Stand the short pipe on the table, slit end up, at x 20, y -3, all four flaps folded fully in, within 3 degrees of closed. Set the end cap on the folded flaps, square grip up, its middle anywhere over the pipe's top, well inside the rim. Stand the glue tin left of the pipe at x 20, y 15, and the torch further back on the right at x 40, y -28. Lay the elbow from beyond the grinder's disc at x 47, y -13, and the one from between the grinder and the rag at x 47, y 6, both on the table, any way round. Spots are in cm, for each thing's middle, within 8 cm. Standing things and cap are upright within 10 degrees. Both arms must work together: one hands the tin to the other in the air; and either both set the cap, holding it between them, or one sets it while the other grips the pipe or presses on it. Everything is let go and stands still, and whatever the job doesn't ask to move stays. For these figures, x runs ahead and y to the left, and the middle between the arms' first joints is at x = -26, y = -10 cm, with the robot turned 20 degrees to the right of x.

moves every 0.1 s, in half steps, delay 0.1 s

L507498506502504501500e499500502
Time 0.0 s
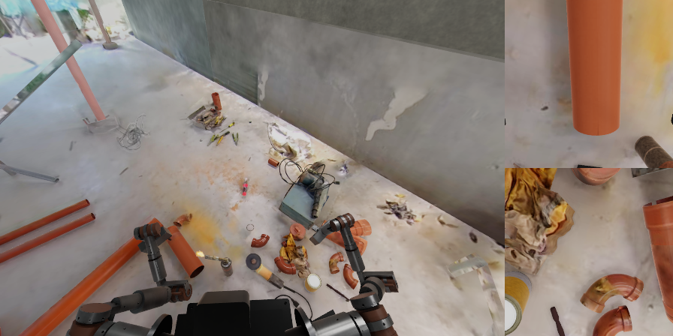C546 R597785385500596527575482563072e635759316 L373787373501597525575483564072e403767307

R499504496 L515484529508514502500e493498510
R499504496 L540472551512530503500e488494520
R501504496 L564460568515542506500e484490527
R501504496 L586452577516554509500e482488532
R501502496 L612450576518566509500e479484538
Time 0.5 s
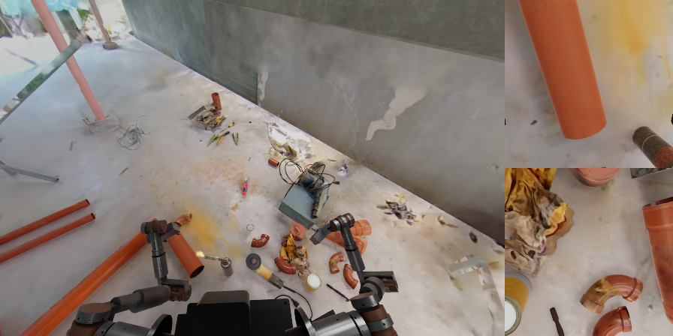C546 R597784385500596527575482563072e635759316 L389780386507595531592481534072e401765311

L635448568520574510500e478482540
L648454550519580514500e477478543
L656464528516584517500e479476544
L657476503513586520500e481472546
L654492477509588521500e481470545
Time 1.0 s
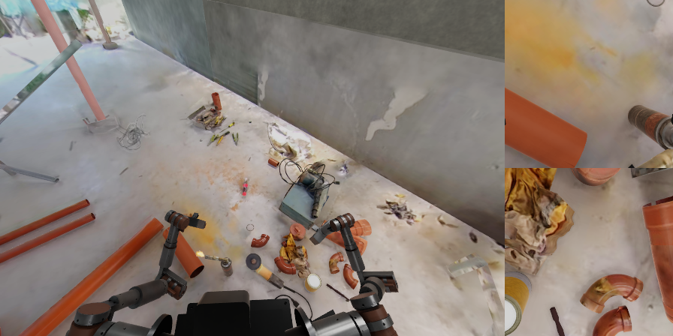C546 R597785385500596527575482563072e635759316 L432771395522592533589494455072e396760321

L640512455505586520500e482470543
L620530436502582523500e483472539
L593544422497576524500e484472535
L565554419495568524500e484472533
L542560418493560523500e485474529
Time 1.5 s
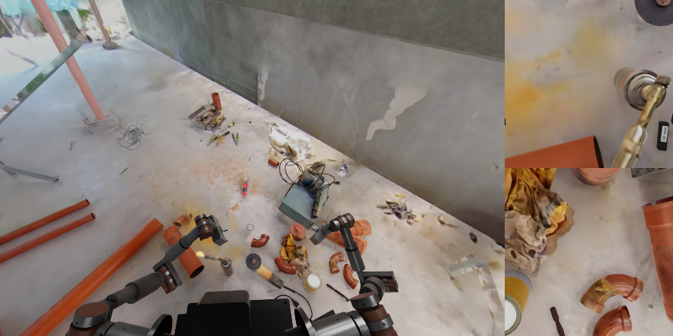C546 R597785385500596527575482563072e635759316 L462782376521597513532506405072e393752331

L521558427493552523500e489476524
L506554435492544521500e492480521
L496544449492532514500e491484516
L491532466495522511500e490488512
L492518485498512508500e495492509
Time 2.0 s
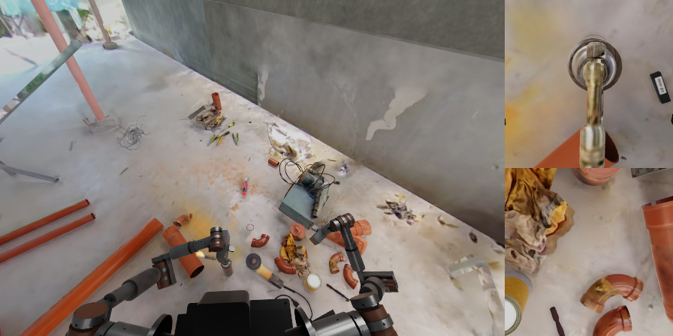C546 R597785385500596527575482563072e635759316 L465796359506600499493500400072e391748335

L496504499e497496503
L497496503
L499496504
L498496506
L496496505
L499496504
hold
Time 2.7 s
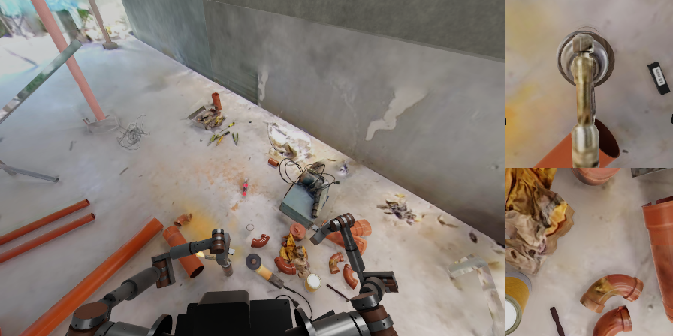C546 R597785385500596527575482563072e635759316 L464797358504600499492499400072e391747336

hold
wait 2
R476512504500490500500 L496520501502500509478
R454524508502480501500 L493538502501500519478
R426538512504466501500 L494544500500498521493e551518475
R404550514504456499500 L496544501502498523500e557524466
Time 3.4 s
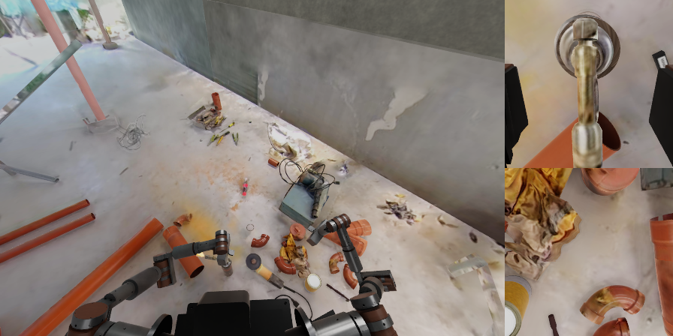C546 R587790386495596528564481574072e632761316 L462802361493600501493501400052e396747335

R395554512504454499500 L499546498502498523500
R392556513506452500500 L494548498502498523500
R392556515508454500500 L494546500500500521500e551508473
R392556513508454500500 L496542501500500521500e555510468
R392554515509454498500 L499524496501498513500
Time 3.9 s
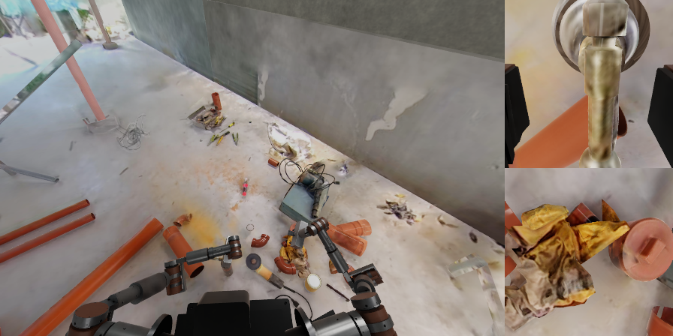C546 R558805391483594530525474593072e621764317 L460815360471596502494500400051e408750329

R392554513511454499500 L503504497
R390556514513454499500 L500500500
R394554513513456498500 Le506512485
R394554513513456498500 Le507514481
R396554514513456498500 L503502497
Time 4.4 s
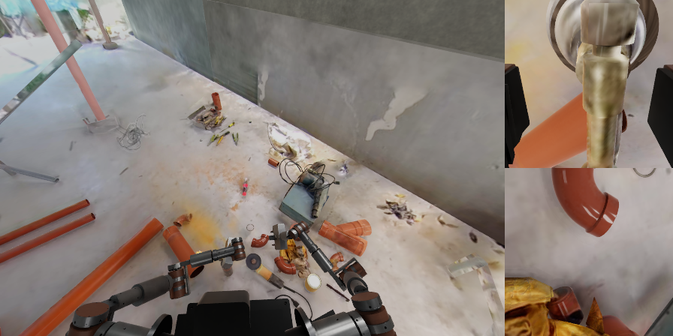C546 R529820395471590532483462591072e608766319 L460816360470595502494501400051e412751327

R422542511511468499500
R442528506508478500500
R470514502504488499500
R492502500
hold
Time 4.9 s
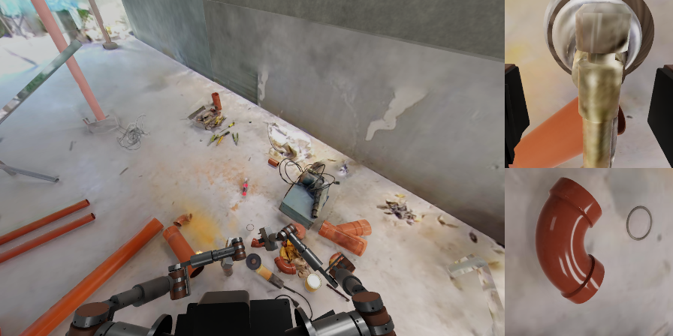C546 R517827397466588532466456583072e599765322 L460816360470595502494501400051e412751326

hold
hold
hold
R503522503501500496500 L500500500500500500460
R506544508502502492500 L500500500500500500460
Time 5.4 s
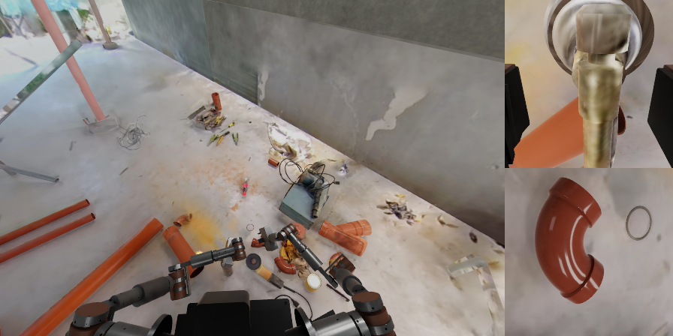C546 R517828398467588533466456583072e598766322 L460816360470595502494501400030e412751326

R510566509502502486500 L500498500500500500470
R510578507502500484500 L500500500501500498482
R509572507501500488500 L500500500500500500482
R505560510501500490500 L500500500500500500482e507506490
R500544508 Le505508489
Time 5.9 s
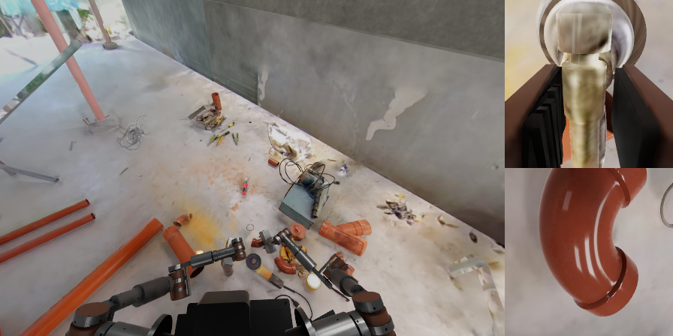C546 R520847401478591535462459583072e591766321 L460816361470595503494501400019e413752325

R493526509
R495524509
R495524509
R495522509
R495522509
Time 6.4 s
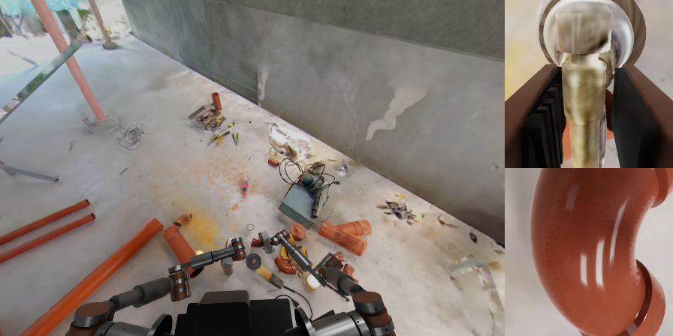C546 R518854403479591535461459582072e584764323 L460816361470595503494501400019e413752324

R495524509
R495522509
R496524507
R493524509
R496512505
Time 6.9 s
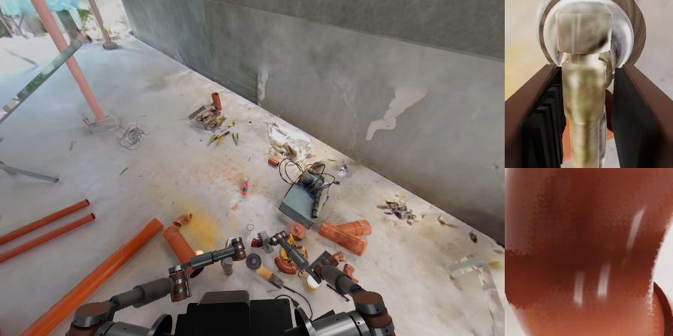C546 R517860406478591536460458582072e579762325 L460816361470595503494501400019e413752324

hold
hold
hold
R500500500500502500460 L511486513
R500500500500502500460 L523472529498502499490
